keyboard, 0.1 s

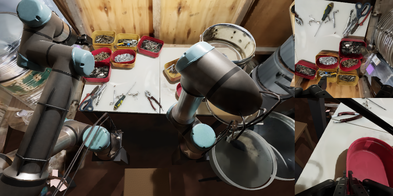R 275 944 486, -59 81 -2, -20 -12 97, 3. L -324 552 557, -2 88 47, -100 0 -4, 88. Camera 982, -2 89 46, 100 2 0

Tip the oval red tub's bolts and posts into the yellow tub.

R> z25
